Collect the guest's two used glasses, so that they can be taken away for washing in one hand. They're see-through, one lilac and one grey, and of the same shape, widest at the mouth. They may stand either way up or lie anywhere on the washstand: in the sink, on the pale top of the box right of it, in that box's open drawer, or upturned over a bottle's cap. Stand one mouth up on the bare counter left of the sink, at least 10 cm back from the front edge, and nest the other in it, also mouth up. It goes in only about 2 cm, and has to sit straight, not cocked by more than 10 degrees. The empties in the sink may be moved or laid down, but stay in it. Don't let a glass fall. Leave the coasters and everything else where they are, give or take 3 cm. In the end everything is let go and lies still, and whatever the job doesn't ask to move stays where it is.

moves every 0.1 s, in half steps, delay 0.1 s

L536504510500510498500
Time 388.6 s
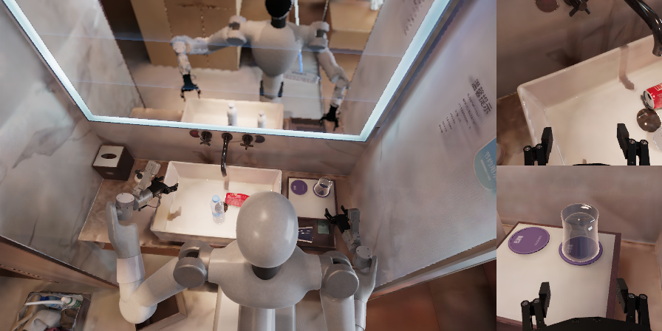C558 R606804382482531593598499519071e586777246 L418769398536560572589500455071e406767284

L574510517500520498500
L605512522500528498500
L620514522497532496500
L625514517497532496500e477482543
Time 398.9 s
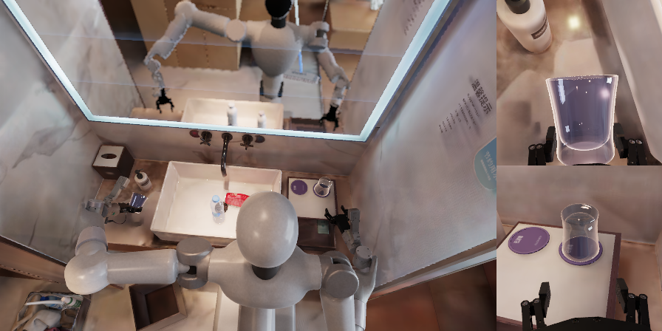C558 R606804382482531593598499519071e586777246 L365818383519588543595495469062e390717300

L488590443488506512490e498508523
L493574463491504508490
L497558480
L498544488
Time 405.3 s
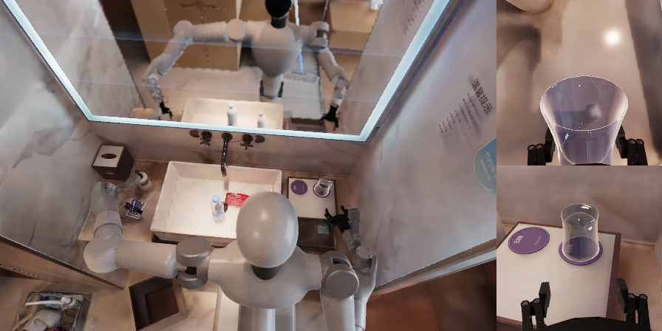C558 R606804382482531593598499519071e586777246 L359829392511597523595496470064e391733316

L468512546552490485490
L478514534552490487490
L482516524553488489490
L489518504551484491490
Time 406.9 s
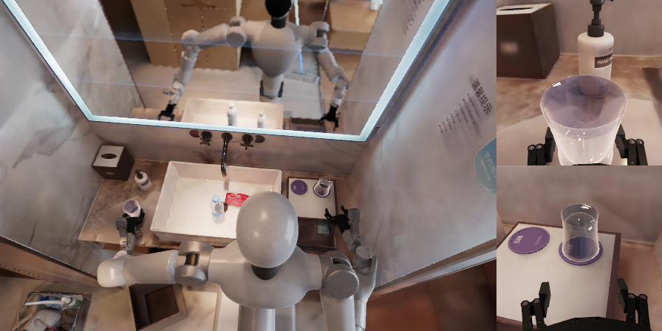C558 R606804382482531593598499519071e586777246 L358835391490517598599499510064e397756304

L496518501
L496514501
L498514498
L498508498e508516490
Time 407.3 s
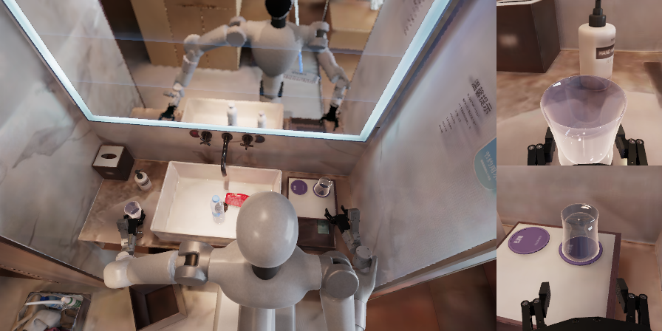C558 R606804382482531593598499519071e586777246 L358838392490517598599500511064e399761304

Le505508491
L493500495500496502514
L495502495500498502508
L499500496500500500507
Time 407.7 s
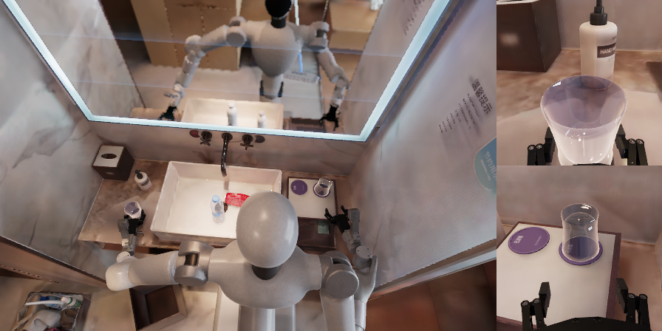C558 R606804382482531593598499519071e586777246 L358838392489516598599500511069e400762304

L497502496
L500504498
L497502496
L497502496
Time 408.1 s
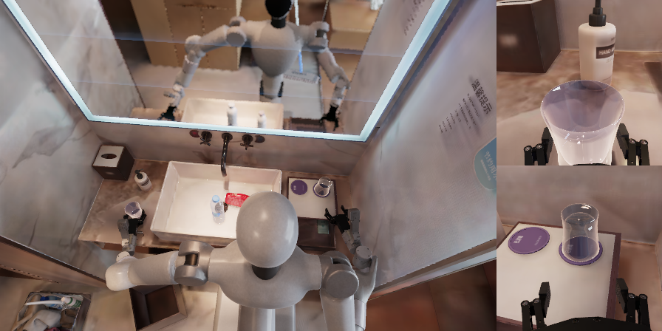C558 R606804382482531593598499519071e586777246 L358838392489516598599500511070e400762304

L497502496
L497504496
L499504496
L500504498
L502504498
L502504498
L502504498
L502504498
L502504498
L502504498
L502504498
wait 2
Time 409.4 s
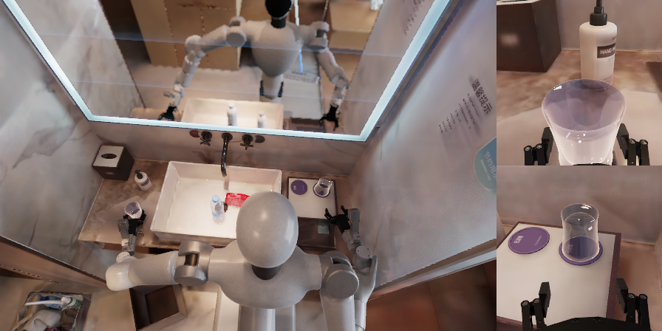C558 R606804382482531593598499519071e589778249 L358838392489516598599500511070e400762303

hold
R490500538487498494500 L502500479
R481500576476496490500 L505500459
R481480599476496492500 L505498448
R489476599477502496500 L505496450
R495476564489502498500 L506484444
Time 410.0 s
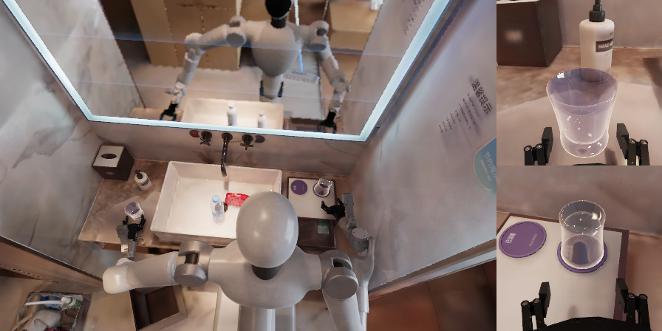C558 R603806397484551584598500518071e597783260 L359838383488516598599500512070e398759299

R497478529 L507476436
R501496504 L507472436e483456460
L508474442e487460462
L502482463
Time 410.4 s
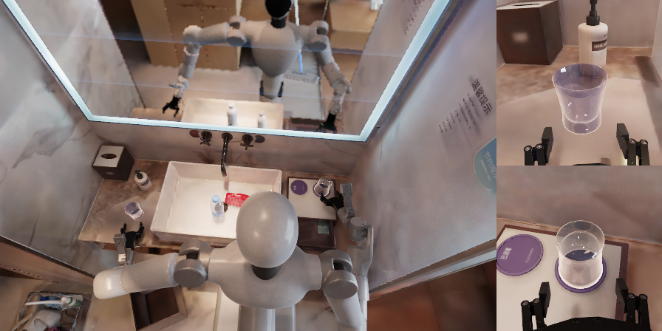C558 R603803401484551585598499519071e600785267 L361833371488516598599500512070e396753294

L502494487
hold
L501496504
L498498502
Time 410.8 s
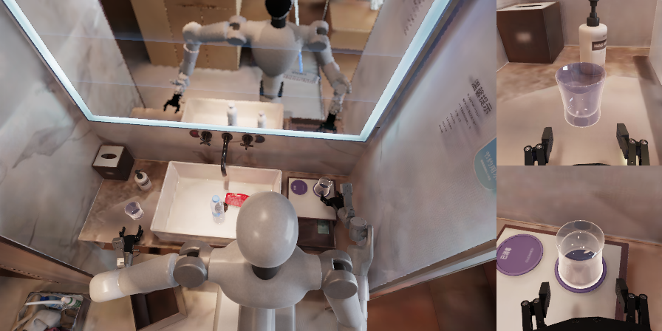C558 R603803401484551585598499519071e600785267 L361832369489516598599500512070e395751292

hold
hold
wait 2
R496496521
R492492544
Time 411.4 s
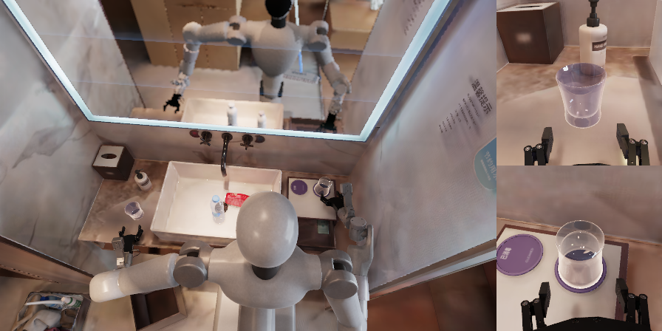C558 R602804402484551584598500519071e600786269 L361832369489516598599500511070e395751292

R491492552
R492496548
R495506541
R496512537
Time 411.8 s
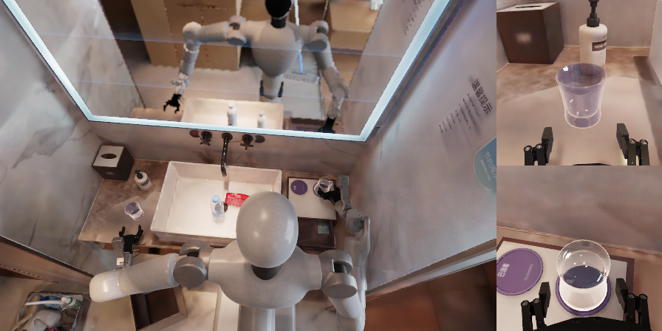C558 R600804412484551584598500519071e601788278 L361832369489516598599500511070e395751292

R496516535
R494516534
R496508521
R499502508
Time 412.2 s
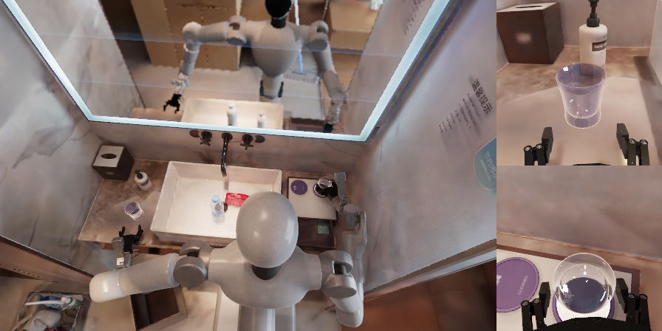C558 R599807417484551584598500519071e602789282 L361832369489516598599500511070e395751292

R500500502502500500475
R500500502502500500475
R500502500500500500482
R500502500500500500484
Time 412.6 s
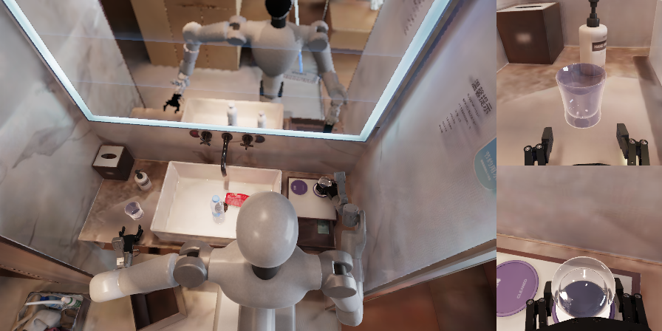C558 R600807417484550585598499519062e602789283 L361832369489516598599500511070e395751292

R500502500500500500484
R500502500500500500484
R500476500
R500450498
R498430502
R501426504
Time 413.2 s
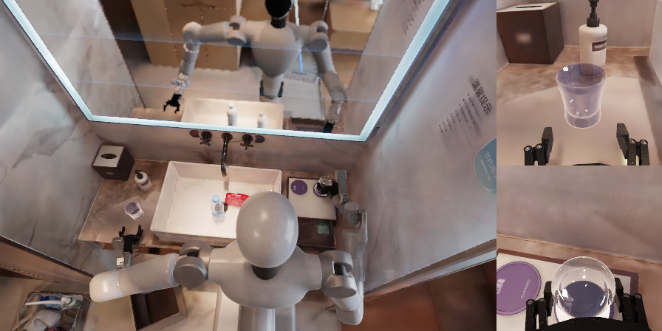C558 R600801416484552584598500519062e602789284 L361832369489516598599500511070e395751292

R501452504
R501474504
R498492502
R498492502
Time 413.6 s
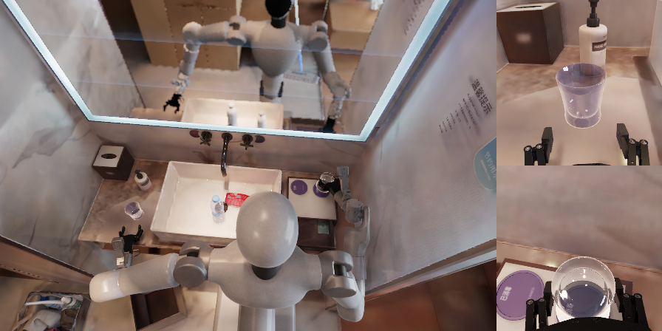C558 R600795417484551584598500519062e604789286 L361832369489516598599500511070e395751292

R498492502
R498494502
R500494502
R500494500
R500494500
R500494500
R500496500
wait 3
R480492501502494510490 L502462512504510499462
R462486505505490517490 L504422524508520499462
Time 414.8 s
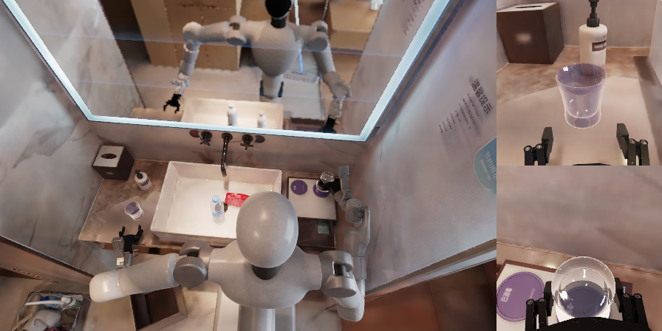C558 R598794417481550584598502521062e603789286 L361830370491515599600499509060e394748293

R446482507504486526490 L516396544510528496472
R436480507504482532490 L532394557507534495491
R432478508504482534490 L554402574505536491500e484434525
R434480507502484536490 L567414584502536487500e489442530
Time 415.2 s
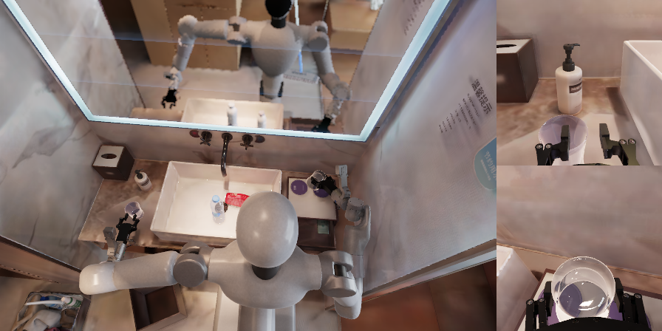C558 R586790418461542582592521533063e601790289 L368809381515509599599494486033e391737298

R430482508498484537490 L584432583499536482500
R428482509496482535490e491506528 L596446585495536481500
R428478509494482536490e493504530 L607460577490534479500
R432482506492484534490 L614470571488534480500
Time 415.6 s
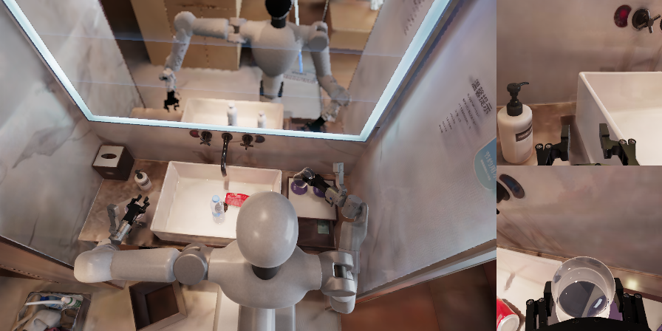C558 R570786419440530574577547543063e597792295 L389798399542510590589477460033e389729304

R432482506492484534490 L620476560486532480500
R428482507490482536490 L613472555486526478500
R428482509488484535490 L623472543482526479500
R428480509486484535490e482502536 L620460538484518478500
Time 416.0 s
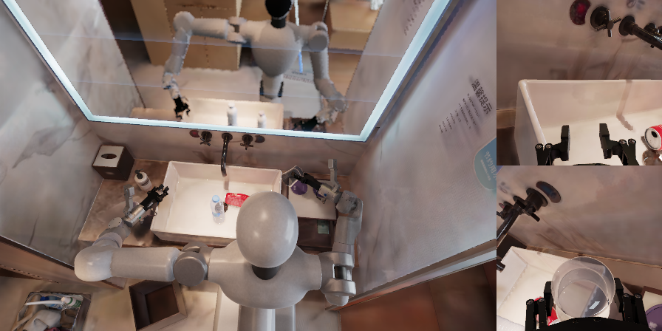C558 R558784419428521566561565546063e593793301 L410793408558511581577461450033e390725309

R428480509486484535490e484500535 L632466524481518483500e513422573
R432486506483484531490 L632472511481516485500e513436552
R428484507481484532490 L631466505483512487500
R426480507481484532490e466500536 L630460502485508486500
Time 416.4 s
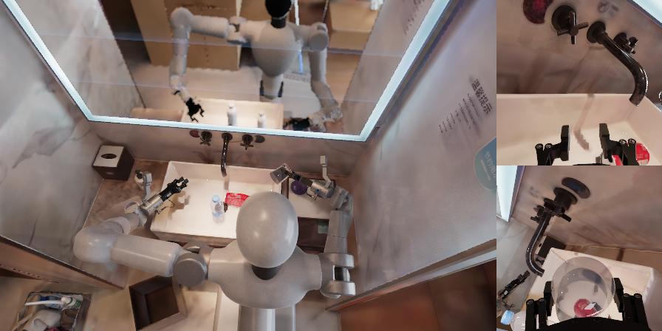C558 R544781420417511555539582542063e588793307 L435787412567513573567446449033e392714318

R426480507481484532490e485496531 L629452496487506486500
R428488507481484530490 L627448492487504486500e502478489
R428490507479484530490 L626446488489502486500e496492478
R428486505477484530490e489494528 L625436486491502483500
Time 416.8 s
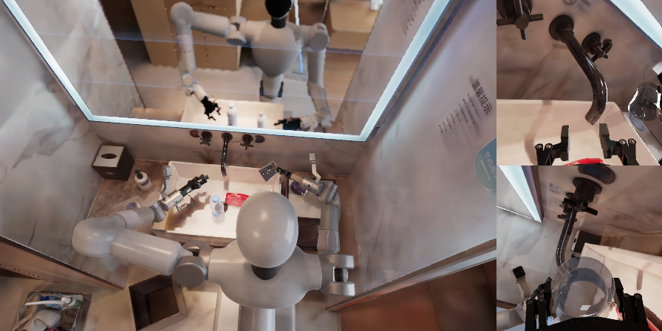C558 R530777422411498546515593533063e584793314 L460777411569513571560435453033e393708320

R430488504476484527490e488494526 L626446478491502485500
R432490506478486524490 L625456472492502487500e490538488
R442490504481488522490 L625476462490502488500e487558498
R447488501485490519490e493494517 L623484460489502486500
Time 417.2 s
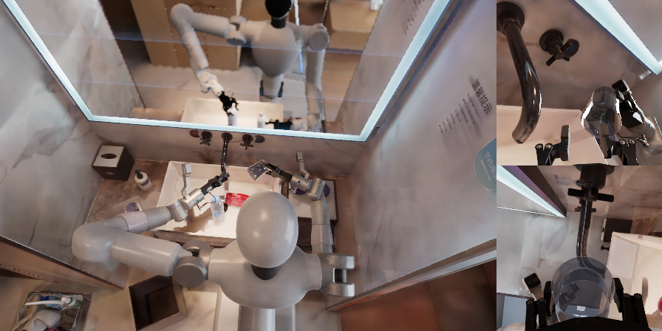C558 R518775423408489538495598518063e581792318 L485768407570511570554428457033e393711322

R472494501492494510490e518494511 L608504455488504490500
R490502500 L599518452487506494500
L558516470491504497500e515512542
Re512498500 L525510481e499518506
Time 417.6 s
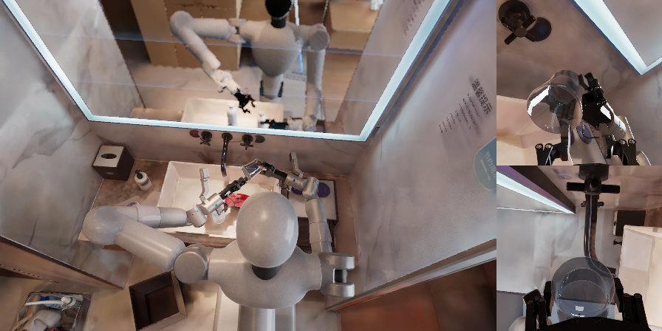C558 R514775423408487536491599514063e582791320 L503768400572512568549422461033e396713331

Re512498500 L499504496
hold
hold
hold
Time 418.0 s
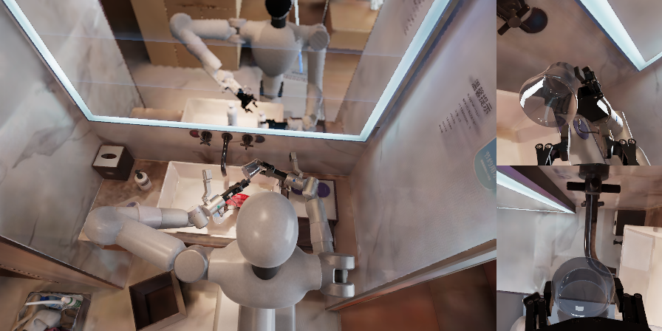C558 R514775423408486536491599514063e583791320 L503769400572512568549422461033e396714332

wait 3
L497498519498502502500
L493492540
L500486547
L513492538e505516515
L523500528e505522519
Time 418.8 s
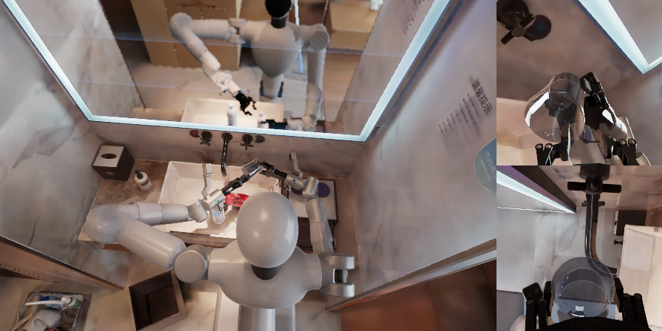C558 R514775423408486536491599514063e583791320 L504768407573513567550422461033e398714334

L521504527
L525506524
L527506524
L517504513e507510515
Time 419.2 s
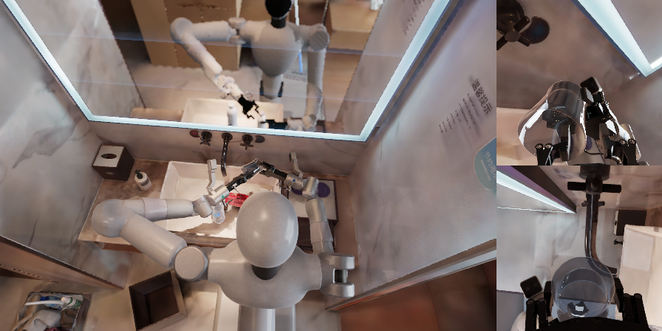C558 R514775423408486536491599514063e583791320 L508769412573513568550422462033e400716339

L507502505e498512500
L498500502500500500468
L499500504500500502468
L499498504500500500479
